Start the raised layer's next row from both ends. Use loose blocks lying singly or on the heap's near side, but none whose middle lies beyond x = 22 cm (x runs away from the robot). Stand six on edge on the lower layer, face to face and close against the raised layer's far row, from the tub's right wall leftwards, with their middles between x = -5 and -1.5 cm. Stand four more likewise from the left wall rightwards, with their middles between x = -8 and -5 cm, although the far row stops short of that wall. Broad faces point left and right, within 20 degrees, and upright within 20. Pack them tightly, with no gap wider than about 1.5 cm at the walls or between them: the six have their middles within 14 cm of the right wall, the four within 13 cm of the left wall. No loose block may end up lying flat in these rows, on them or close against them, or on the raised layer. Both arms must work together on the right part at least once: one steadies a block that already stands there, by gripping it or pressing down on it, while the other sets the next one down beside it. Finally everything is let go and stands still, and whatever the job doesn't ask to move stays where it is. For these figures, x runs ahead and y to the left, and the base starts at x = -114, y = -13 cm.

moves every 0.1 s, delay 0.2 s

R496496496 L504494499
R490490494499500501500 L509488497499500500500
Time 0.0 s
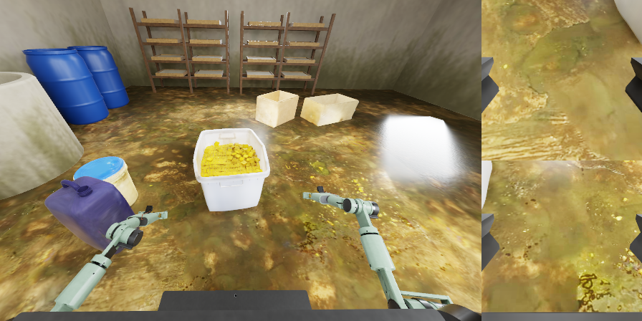C538 R607683414502566575600498499078e610642274 L385703393500569572600500499076e383644254 E500537

R481481487497500501500 L518475494497500500500
R473473480495500501500 L525463492496500500500e501500508
R468468475495499501500 L531455492497500500500e500499513
R466464473495499501500 L532452490496500501500
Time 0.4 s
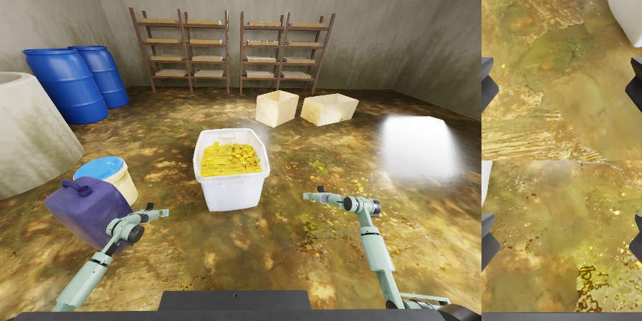C538 R602677408503570571600498499077e606642274 L392692391501572570600499500076e385644256 E500537

R464464472494499501500 L534451490496500501500
R464464473494499501500 L535450491496500500500e510497532
R461467476494500501500 L535452492496500500500e507494539
R457470479494500501500 L534452493496500501500
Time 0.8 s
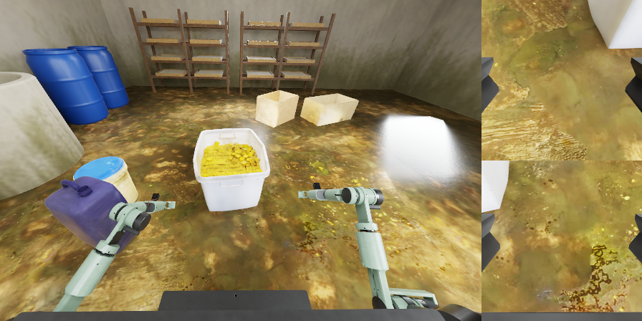C538 R588663395501577564600498500077e597641278 L406671386500576565600499501076e390643266 E500537

R451476485494499501500 L541459494496500500500
R447481489494500501500 L547466495497500500500e524488541
R443485492493500501500e472485530 L553475497497501500500e521486539
R441486494493499501500e476482532 L555482498496501501500
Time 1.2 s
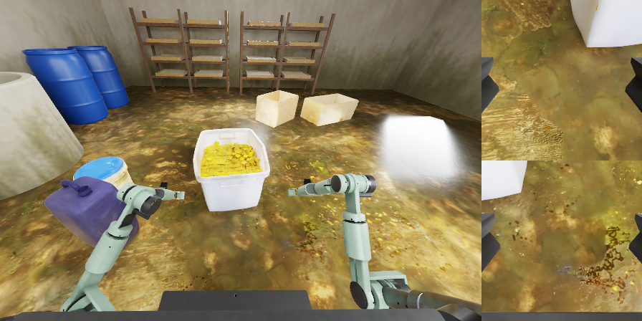C538 R570654388502583556600498500077e585637287 L423654384500579561600498502076e399639281 E500537

R443486495493499501500 L559484498496501501500
R443486494493500501500 L560483498497501501500e533479532
R446487494494499500500 L559483498497500500500e529476533
R450488495495499500500e481479525 L557483499496501501500
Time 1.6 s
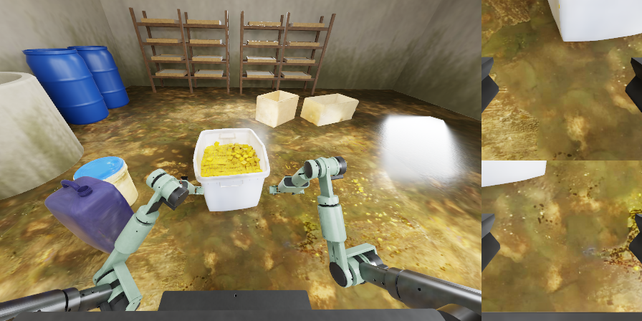C538 R547650385501589546600499500077e573630298 L448647383500583556600499502076e413632295 E500537

R464491497496500501500e495484523 L556484498496501500500
R479493499 L552485498497501500500
R489495499 L537489498e514478522
R495497499e508497510 L524492499499501501500e503483521
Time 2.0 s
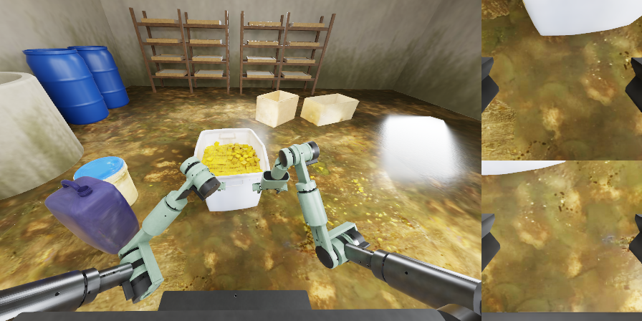C538 R532646384501591542600499500077e566623305 L470641382500586552600499502076e425623305 E500537

R497498500e510498510 L508497501
R500498501 L502499500
R498498500
R498499500
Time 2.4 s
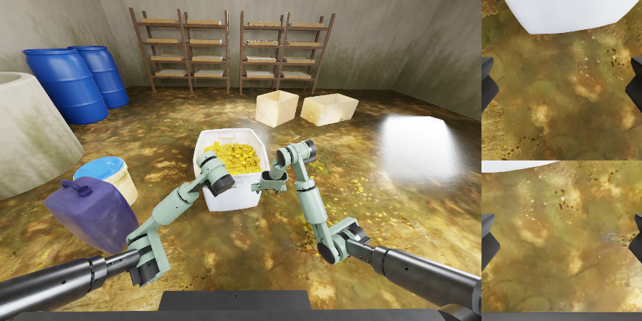C538 R532647383501591540600499500077e568623307 L477638382500586551600499501076e428617310 E500537

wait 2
B505499500
B509497501
B514496502
B518494502
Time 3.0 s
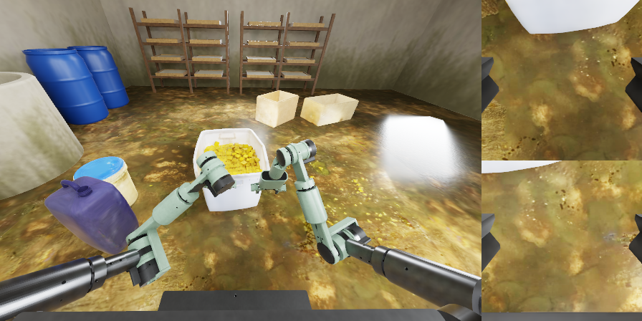C538 R531647384501591540600499500077e568622309 L477638383500586551600499501076e428617311 E500537

B519493503
B519493503
B519493503
B519493503
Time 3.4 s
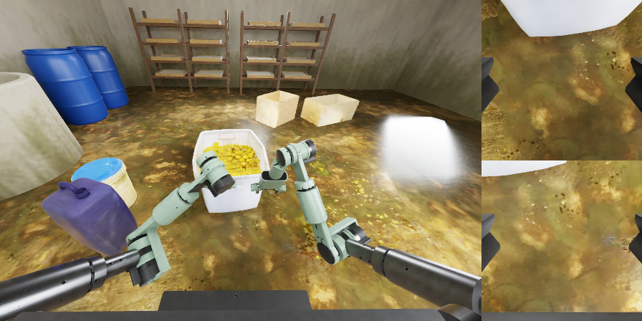C537 R534649382501591540600499500077e571625307 L480641381500586551600499501076e431620309 E500537

B519493503
B520493504
B520493504
B520493503
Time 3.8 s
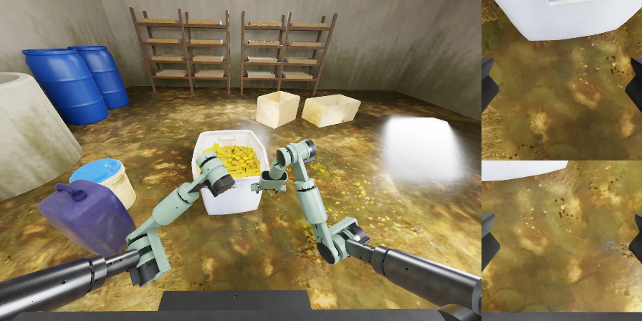C538 R532652381501591540600499499077e568628305 L478644381501586551600499500076e428623309 E500537

B520493503
B519493504
B519493503
B519493504
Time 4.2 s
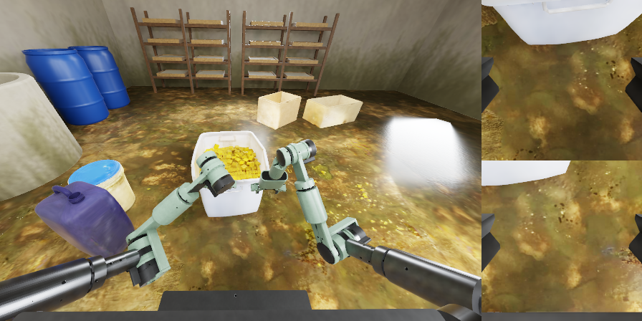C537 R535648383501591540600499500077e572624308 L481640382500586551600499501076e432619310 E500537

B519493504
B519493503
B519493503
B519493503
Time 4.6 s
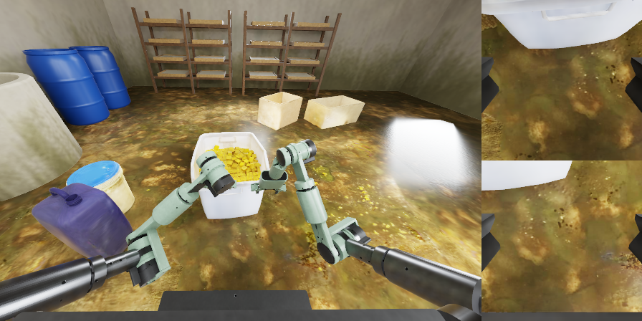C537 R533649382501591540600499499077e569625306 L478641382501586551600499500076e429620310 E500537

B519493504
B519493504
B520493504
B520493503
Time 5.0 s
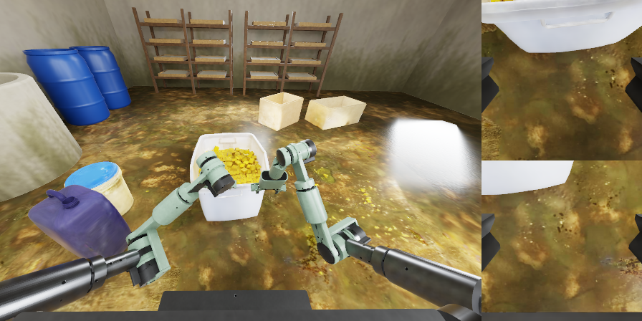C538 R535650382501591540600499500077e572625306 L480641381500586551600499501076e432620309 E500537

B520493503
B519493503
B519493503
B519493504
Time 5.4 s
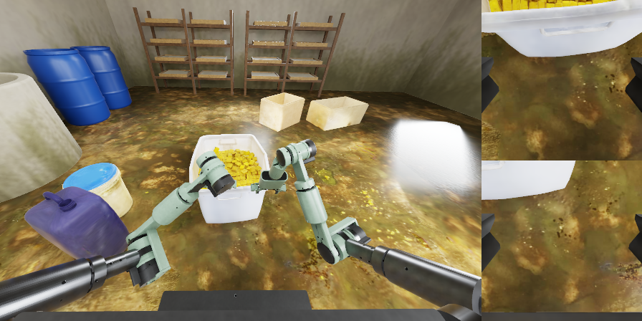C538 R534649383501591540600499500077e571625307 L480641382500586551600499500076e431620310 E500537

B519493504
B519493504
B519493504
B519493503
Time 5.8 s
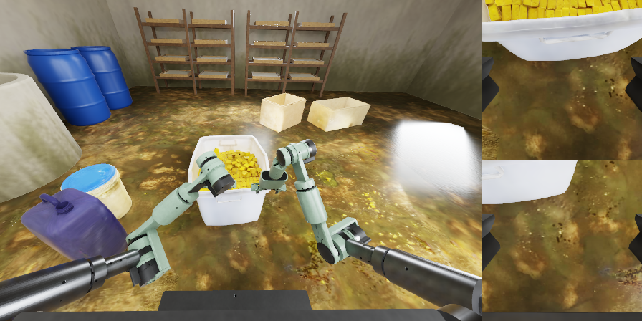C538 R534651384501591540600499500077e571626308 L479642383500586551600499501076e431621310 E500537

B520493503
B520493503
B520493503
B519493504
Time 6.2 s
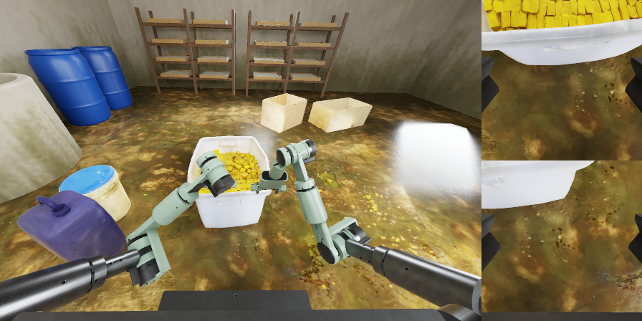C537 R535648384501591540600499500077e572624309 L481640383500586551600499500076e432619311 E500537

B519493504
B519493504
B519493503
B519493503
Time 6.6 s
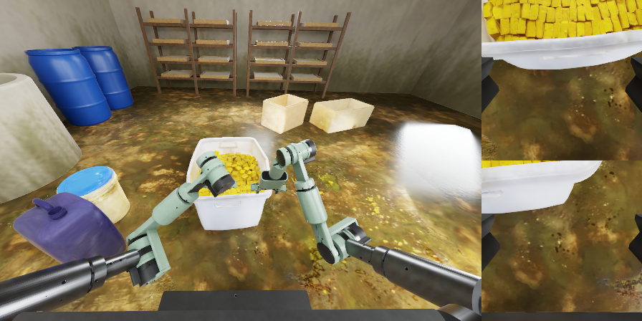C537 R530647385501591540600499500077e567622309 L476638384501586551600499500076e427617312 E500537

B519493503
B519493503
B519493504
B519493504
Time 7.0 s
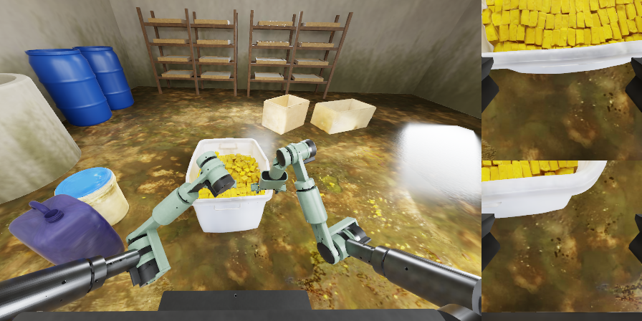C538 R534650382501591540600499500077e570626307 L479642381500586551600499500076e430621310 E500537

B520493503
B520493503
B520493504
B519493504
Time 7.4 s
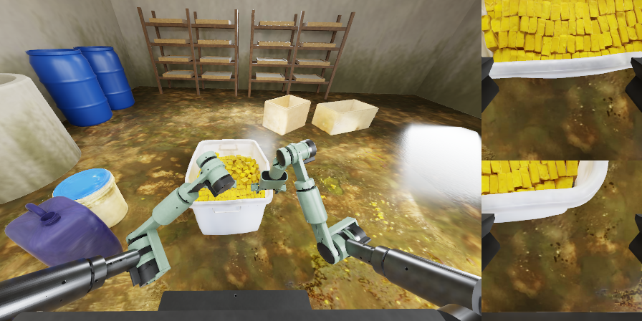C537 R531645380501591540600499500077e567621305 L476637379501586551600499500076e427615307 E500537

B519493504
B519493503
B519493503
B519493503
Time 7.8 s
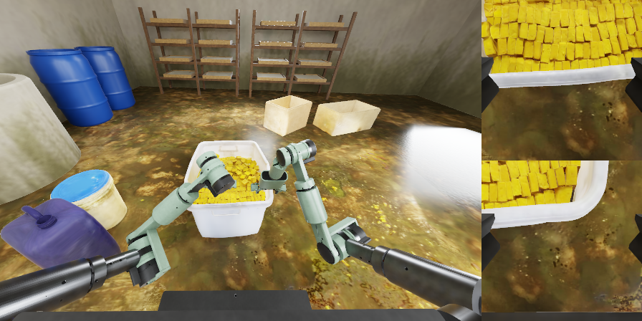C538 R533650383501591540600499500077e570626308 L478642382500586551600499501076e430621310 E500537

B519493503
B519493504
B519493504
B519493504
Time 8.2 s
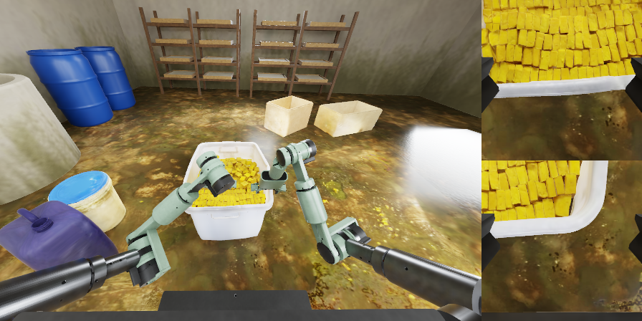C538 R531649384500591540600499501077e569624309 L477640383500586551600499502076e429619310 E500537

B519493504
B520493503
B520493503
B520493503
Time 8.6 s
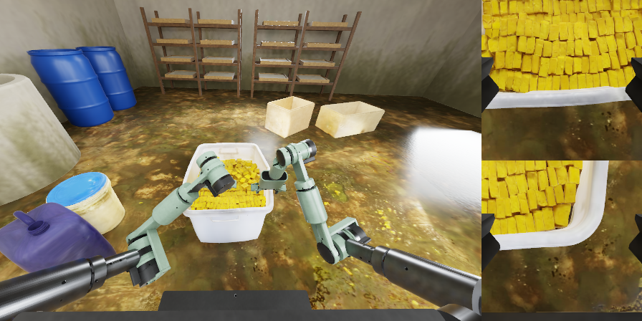C538 R534650384501591540600499500077e571626309 L480642383500586551600499501076e431621311 E500537

B519493503
B519493504
B519493504
B519493504
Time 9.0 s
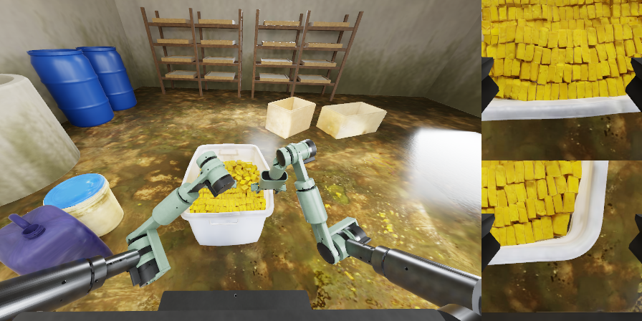C538 R534653380500591540600499501077e572628305 L480644379500586551600499502076e432623307 E500537

B519493503
B519493503
B519493503
B519493503
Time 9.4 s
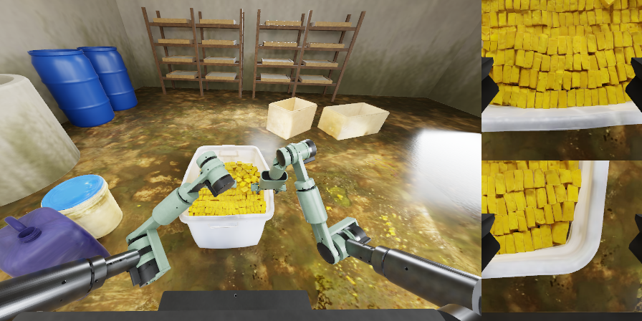C537 R534647385501591540600499500077e571622309 L480638384500586551600499501076e431617312 E500537

B519493504
B519493504
B519493504
B519493503
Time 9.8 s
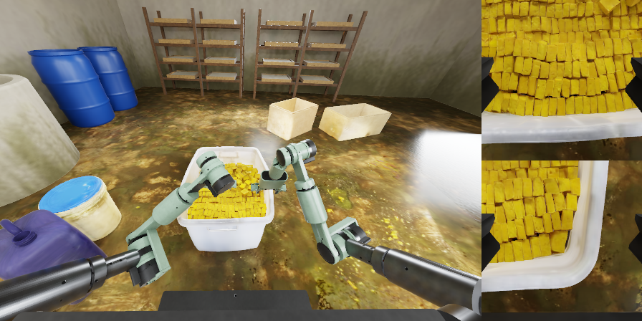C536 R534645385501591540600499500077e571621310 L480637384500586551600499501076e431616312 E500537

B519493503
B520493503
B520493503
B520493504
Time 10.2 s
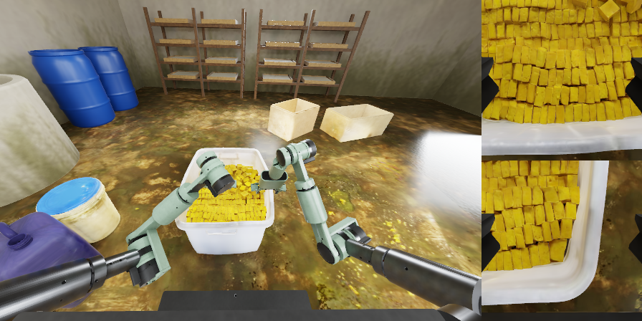C538 R534651383500591540600499501077e571626308 L479642382500586551600499502076e431621310 E500537

B519492504
B519492503
B519493503
B519493503
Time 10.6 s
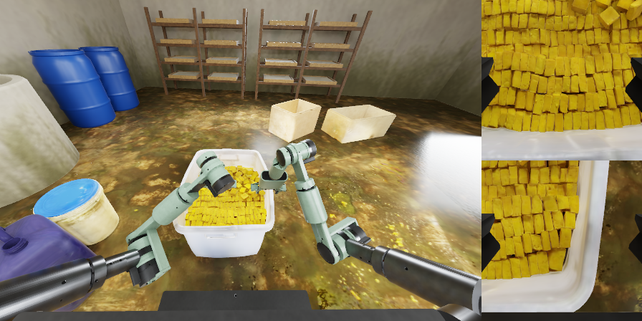C538 R534649383500591540600499501077e572625308 L480641381500586551600499502076e432620308 E500537

B519493504
B519493504
B519493504
B519493504
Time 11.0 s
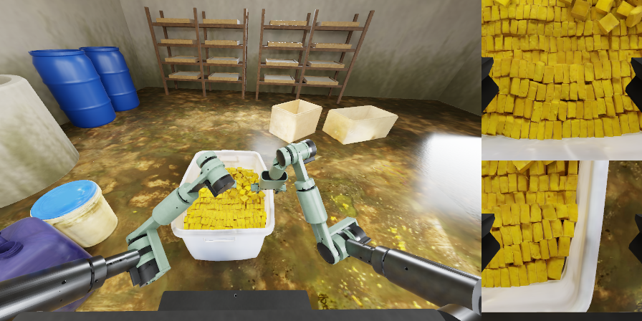C537 R535648382501591540600499500077e572624307 L481640382500586551600499500076e432619310 E500537

B519493503
B519493503
B519493503
B519493503
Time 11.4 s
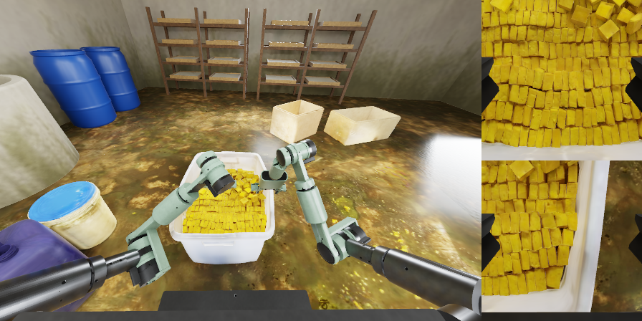C537 R533650384501591540600499500077e570625308 L479641383500586551600499501076e430620310 E500537

B519493504
B519493504
B519493504
B520493503
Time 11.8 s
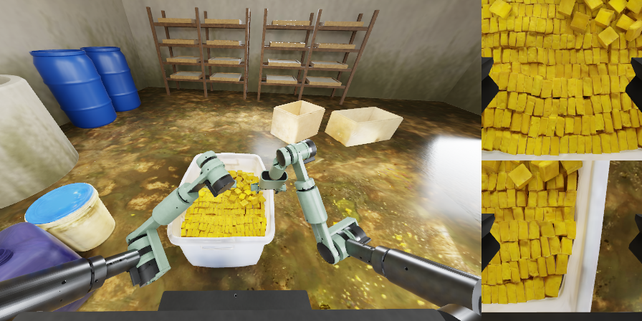C538 R534651381500591540600499501077e571626306 L479642380500586551600499502076e431621307 E500537

B520493503
B520493503
B519493503
B519492504
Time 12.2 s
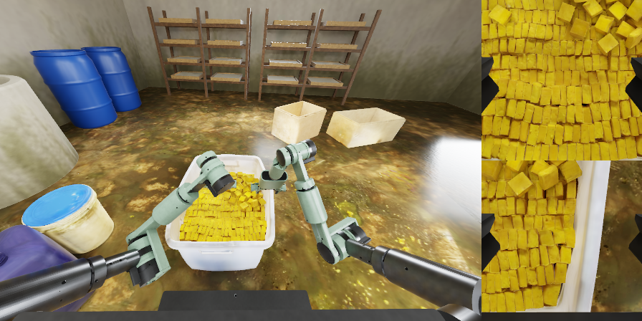C538 R532654382500591540600499501077e569630307 L477646381500586551600499502076e429625308 E500537

B519492504
B519492504
B514494503
B510496502
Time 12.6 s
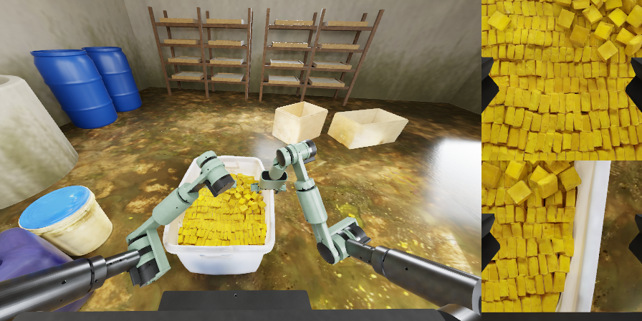C538 R532650381501591540600499500077e568626305 L477642380500586551600499500076e428621308 E500537

B505498501
hold
hold
hold
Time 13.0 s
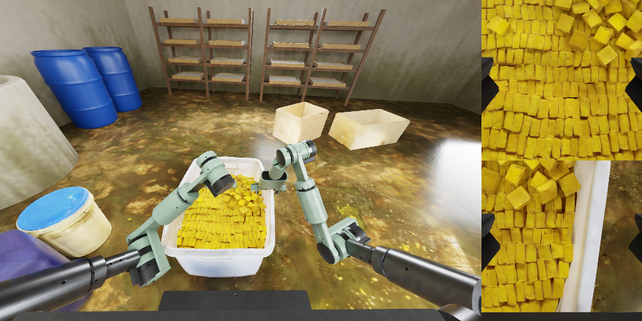C538 R536650377501591540600499500077e572626301 L481642376500586551600499501076e433621304 E500537

B506499500
B511499501
B516499501
B519499501
B519499501
B519500501
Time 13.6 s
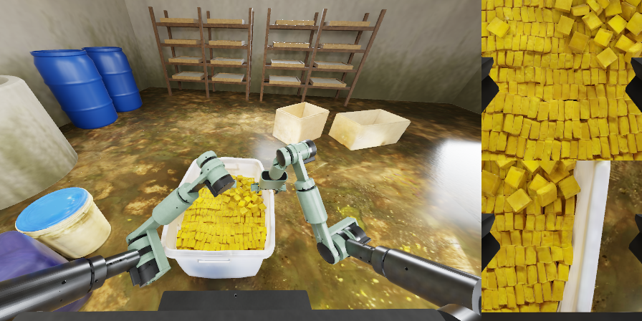C537 R532650383501591540600499500077e568625308 L477641382500586551600499501076e428620310 E500537

B519500501
B519501500
B520501500
B520501501
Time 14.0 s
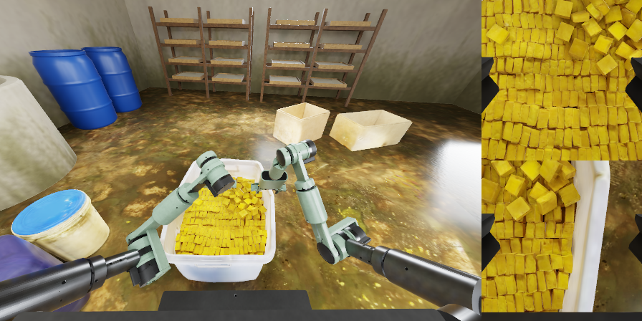C538 R535649379500591540600499501077e572624304 L480640378500586551600499501076e432619305 E500537

B520500501
B520500501
B519500501
B519501501
